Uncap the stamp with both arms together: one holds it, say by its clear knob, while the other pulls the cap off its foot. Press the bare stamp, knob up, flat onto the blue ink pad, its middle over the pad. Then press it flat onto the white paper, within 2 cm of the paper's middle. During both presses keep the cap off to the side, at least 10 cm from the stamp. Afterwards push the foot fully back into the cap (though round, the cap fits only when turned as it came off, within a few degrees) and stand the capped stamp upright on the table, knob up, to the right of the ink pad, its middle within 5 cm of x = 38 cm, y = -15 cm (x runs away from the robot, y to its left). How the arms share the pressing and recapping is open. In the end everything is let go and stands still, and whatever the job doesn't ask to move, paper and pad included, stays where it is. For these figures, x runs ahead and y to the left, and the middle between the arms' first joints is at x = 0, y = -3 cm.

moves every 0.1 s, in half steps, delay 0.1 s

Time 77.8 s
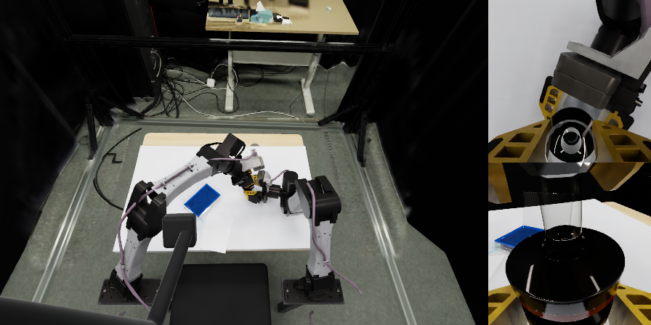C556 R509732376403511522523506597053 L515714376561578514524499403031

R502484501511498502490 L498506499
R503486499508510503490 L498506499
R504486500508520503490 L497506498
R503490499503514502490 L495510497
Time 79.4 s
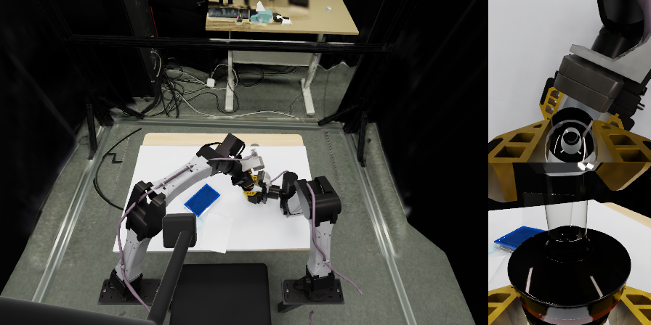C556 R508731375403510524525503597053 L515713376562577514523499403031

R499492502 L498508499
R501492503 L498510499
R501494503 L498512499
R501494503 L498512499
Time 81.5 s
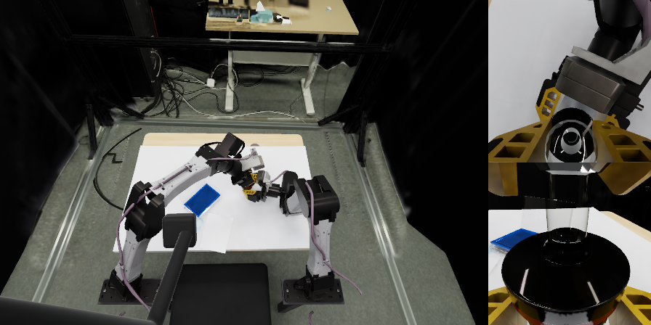C556 R508730377403506524524496597053 L515712376563577515523500403031

R502554489485500498490 L498516499
R502554489485500498490 L500516500
R502552489485500498490 L500514500
R502546489487500499490 L500506500
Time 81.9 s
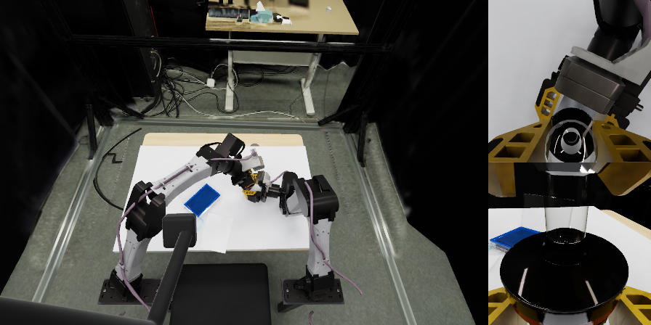C556 R508732377403507524523497597053 L515715376562578514523499403031

R503534492489500498490
R502524494491502499490 L502486501
R502518497494502498490 L503482502
R502516497494502498490 L503482502
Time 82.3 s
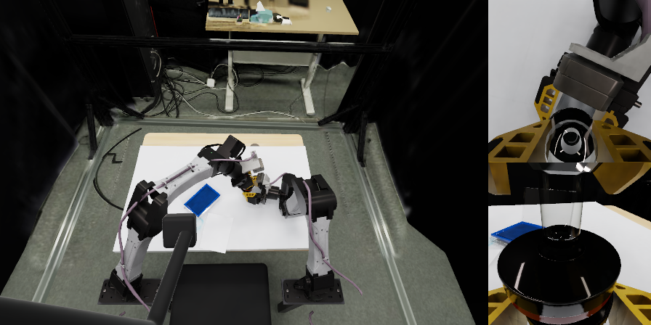C556 R508735376403507523523498597053 L514717375560579513524498403031

R502514497494502498490 L502482504
R502512497494502498490 L505480503503500495490
R502512497494502498490 L506480502
R502512497494502498490 L506480502
R502512497494502498490 L504480500
R502512497494502498490 L503480502
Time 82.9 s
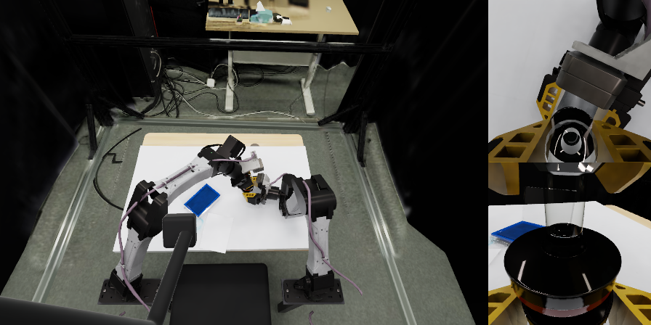C556 R508735376403507523523499597053 L514717375559579513524498403031

R502510497 L503482502
R501508498 L504482500
R501506498 L504482500
R501506498 L503482499
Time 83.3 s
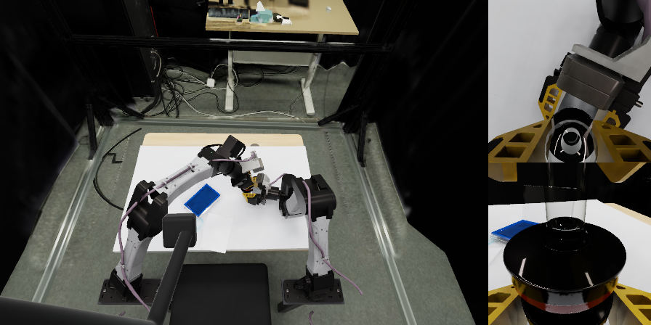C556 R508736376403508523523500597053 L514717376560579513525498403031

R501504498 L503484499
L503484499
L503484499
L503484499
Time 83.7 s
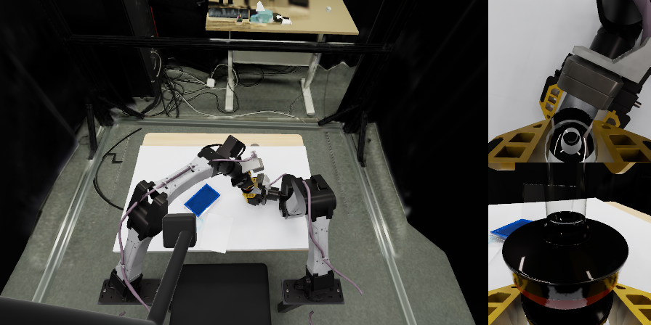C556 R508736376403509524524501597053 L514717376560579514525498403031

L503486499
L503488499
L502492501
hold
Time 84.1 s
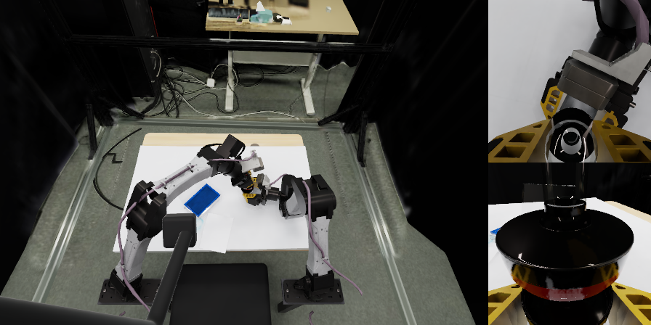C556 R508736376403509524524501597053 L514715376561578514524498403031

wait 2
R501496498
R503492499
R504488500
R505482503
R503480502
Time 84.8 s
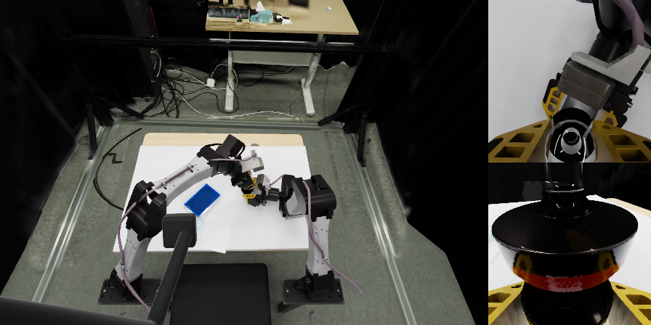C556 R509738375403510524524504597053 L514715376561578514524498403031

R501478503506498502490
R501476503508498503490
R501476503508498503490
R501476503508498503490
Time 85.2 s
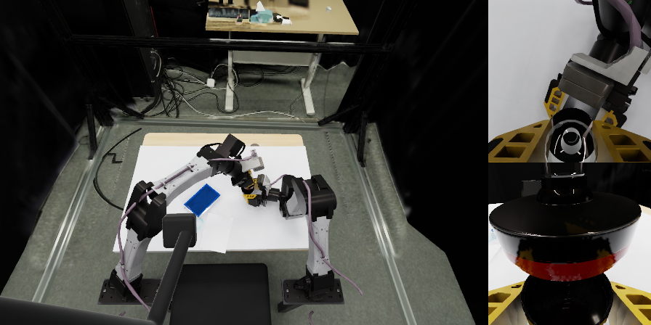C556 R509738376403510524524505597053 L514715376561578514524499403031

R501476503508498503490
R499478502508498503490
R499480502506498502490
R498486499
R498492499
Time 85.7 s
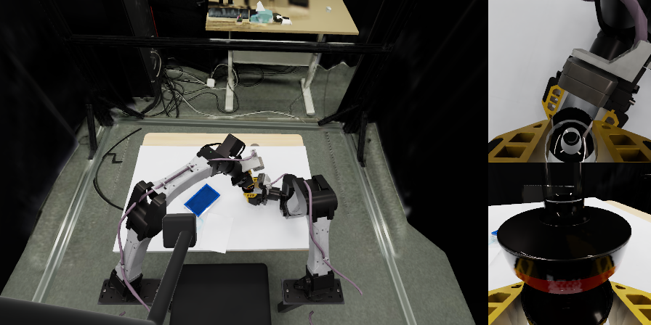C556 R509735376403508524524502597053 L515715376561578514524499403031

hold
hold
hold
hold
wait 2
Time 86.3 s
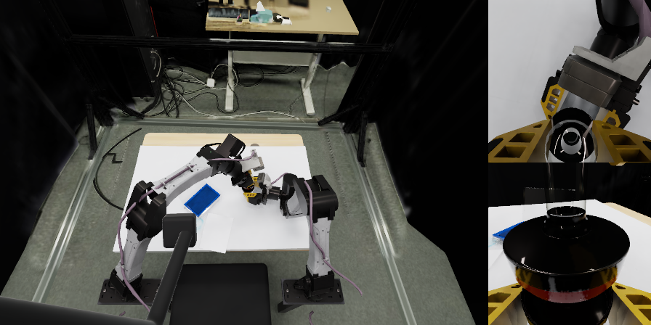C556 R509735376403508523524502597053 L515715376561578514524499403031

hold
hold
R501496503
R501492503
R501484503
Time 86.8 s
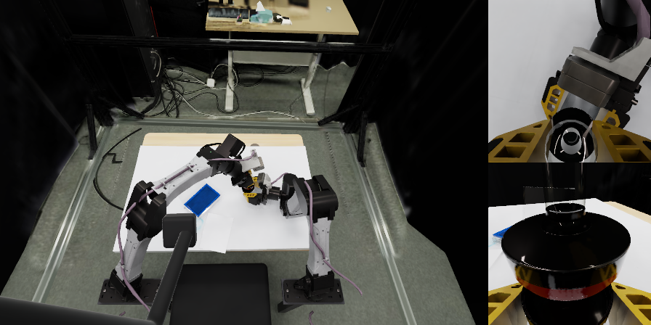C556 R509735376403509523524503597053 L515715376561578514524499403031

R501478503
R501476503
R502478501
R502484501
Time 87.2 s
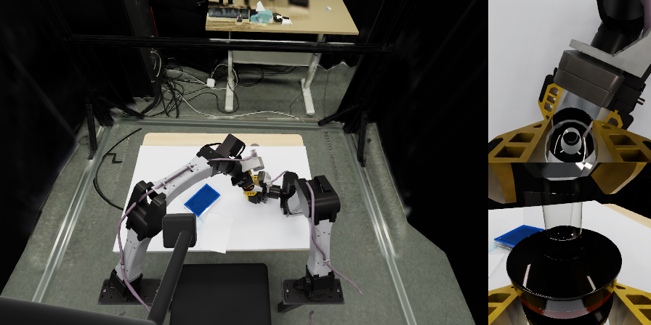C556 R509732376403509523524503597053 L515715376561578514524499403031

R502486501 L498504499
R500492500503494499490 L499504497
R498496499503486499490
R499494502506490502490
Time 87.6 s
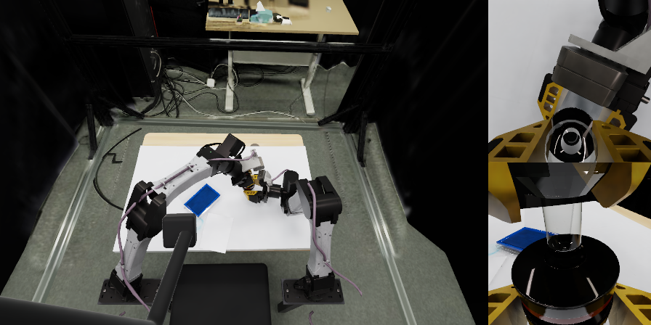C556 R509732376403511522522506597053 L515715376561578514524498403031

R498486503511498502490 L497504501
R500486504511510502490 L497504501
R500488504509520501490 L497506501
R500494504502514501490 L497508501
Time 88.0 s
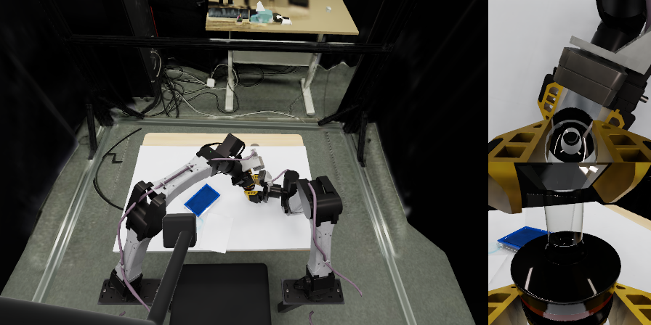C556 R510730376403508524524500597053 L515714375562577514524498403031

R500502507496508500490 L496508502
R497502508498500499490 L496508502
R497500508500496500490 L496508502
R498498511 L496508502
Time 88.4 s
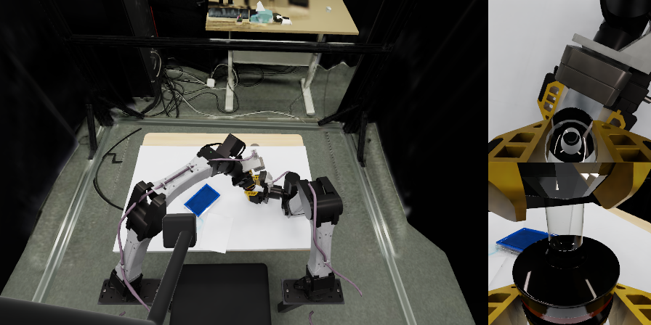C556 R510730375404509525525503597053 L515714375562577513523498403031

R496496510 L496508502
R495496508 L496508502
R495498508 L497506501
R496498507 L497506501
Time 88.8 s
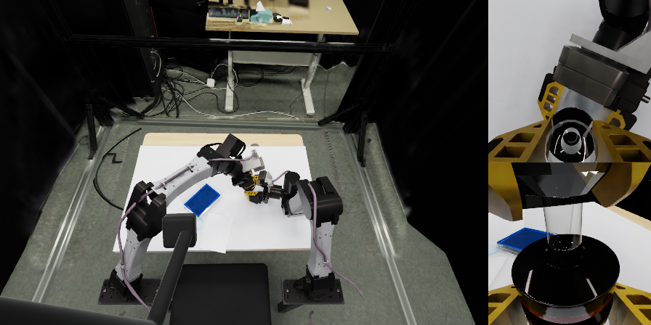C556 R510730375403509524524503597053 L515714375562577514523499403031

R497500508 L498506499
R498504506 L498506499
R500506504 L498506499
R501508503 L499506497
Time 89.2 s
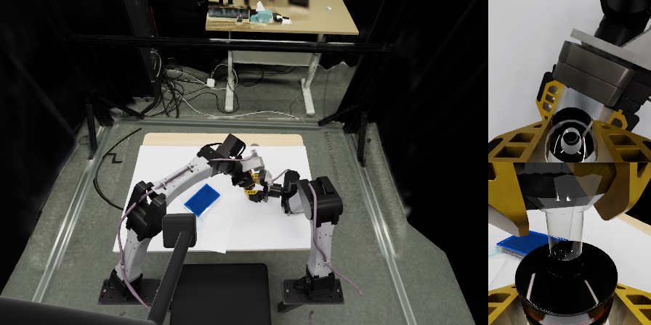C556 R509729376403508523523501597053 L515714376561578515524499403031

R501508503 L499506497
R501508503 L499506497
R501506503 L499504497
R501504503
hold
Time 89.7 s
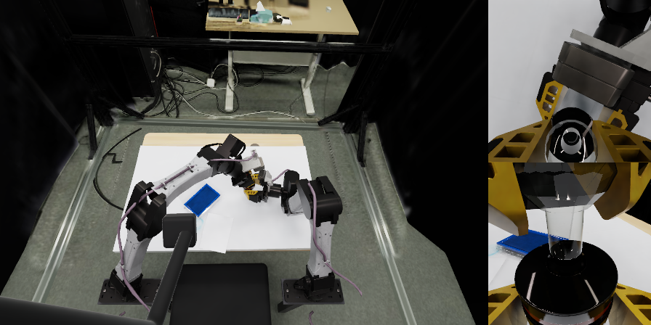C556 R509730376403508523523501597053 L515715376561578515524499403031

hold
R501500503
R501496503
R500492500
R500486500
R500482500
R502476501
R501474503
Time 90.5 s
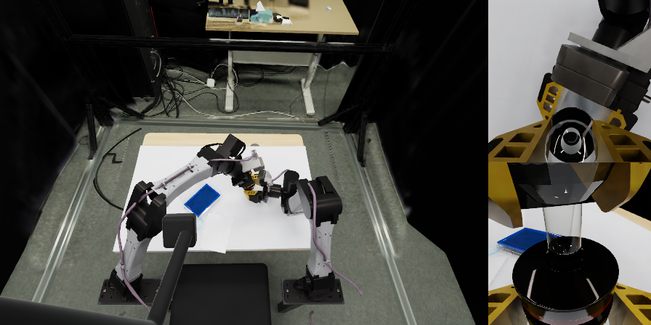C556 R509731376403509523523504597053 L515715376561578514524499403031

R501472503
R499470502506500502490
R499470502506500502490
R499470502506500502490
R501470503506502502490
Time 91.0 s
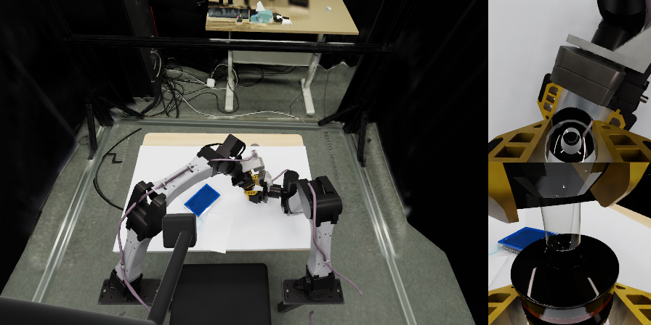C556 R509731376403509523523504597053 L515715376561578514524499403031

R501472503506502502490
R499480502
R500488500
R500494500 L504502498
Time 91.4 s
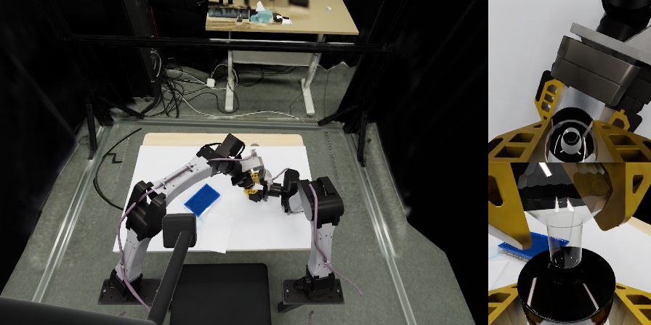C556 R509728376403508523523502597053 L515714376561578514524498403031

R502494501 L504502498
R502494501
R502494501
R500494500
R500496500
R500496500
hold
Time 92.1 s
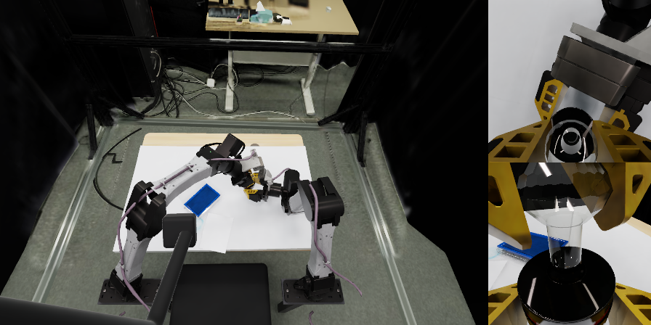C556 R509728376403509523524502597053 L515714376562577514524499403031

hold
R500498500500500500520 L499504502
R500498500500500500520 L499504502
R500498500500500500517 L499504502
R500518496 L502490504
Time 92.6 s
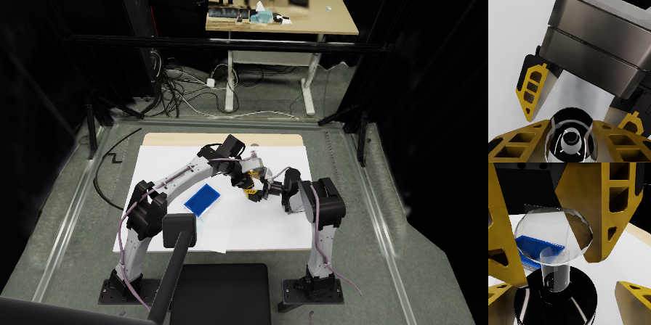C556 R509724377404507525525499597071 L514717375560579512524496403031

R500530493494496498500 L502478504507500497490
R500528493494496498500 L502478504507500497490
R514528490494496498523 L502480504507500497490
R527524487495496497523 L502480504505500496490
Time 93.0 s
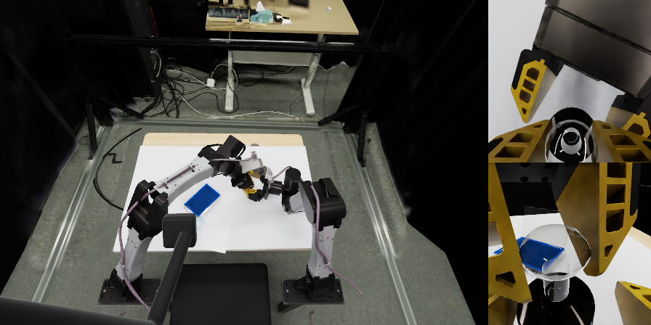C556 R509725377403507525525500597083 L514717376560579513524497403031

R564514477497496498511 L500482500
R595502466 L500484500
R610468458504494500500 L503494499
R604430455513490501500 L506504499
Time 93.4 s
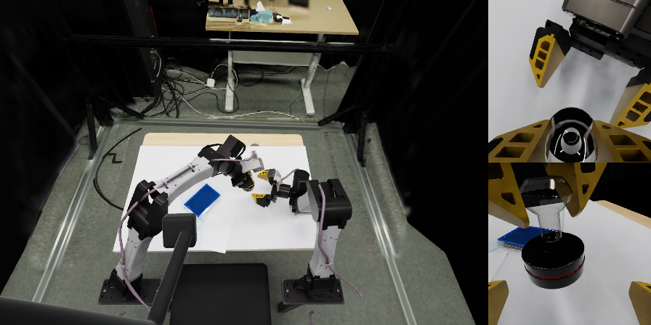C556 R524729375405512528529511595093 L515717376561578513524498403031

R572422461524486503500 L512538496
R547430471536486504500 L519566493
R520452484534488503500 L519578489
R507462493528490501500 L516586486494500506490
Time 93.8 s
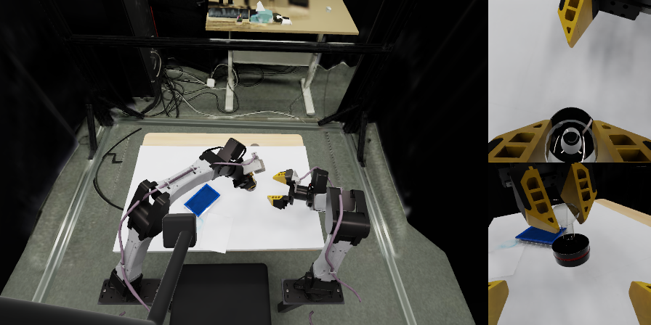C556 R534722370404511526527510596093 L518720377563576516523501403031

R502468497521492501500 L509588489491498506490
R501470498518494502500 L501592491490498508490
R502470501517494504500 L496588491489498510490
R502470501514494504500 L496580491490500508490
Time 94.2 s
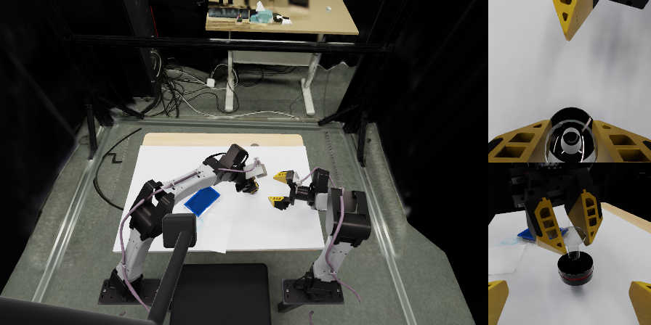C556 R534721370404510525526506596093 L519727376564575517524502403031

R502476501510496504500 L498566492490500508490
R502484501506498502500 L498556492490500508490
R500494500 L498550492491500506490
L498548492491500506490
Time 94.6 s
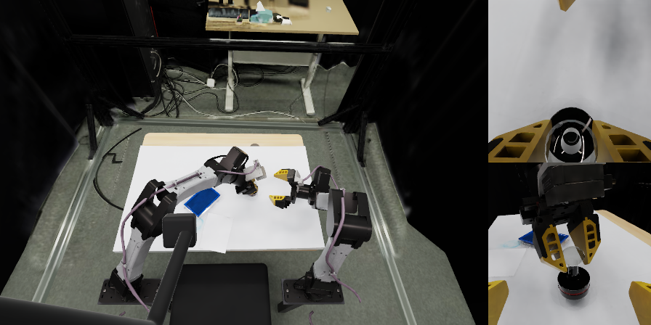C556 R534718370403508524524501597093 L519729376563576517524502403031

L498548492491500506490
L498546492491500506490
L500540493492500505490
L499524494495500504490
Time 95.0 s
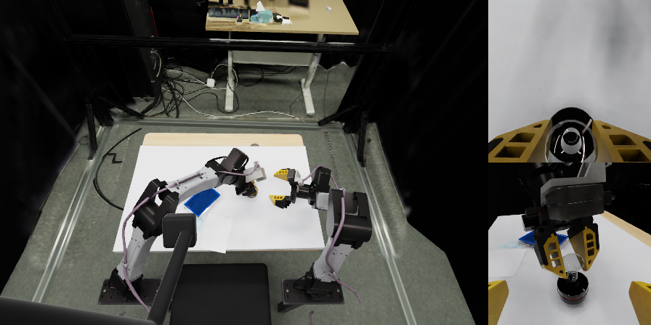C556 R534718370403508524524501597093 L518734375561577515524499403031

L500508496
hold
hold
L500500500500500500528
L500500500500500500528
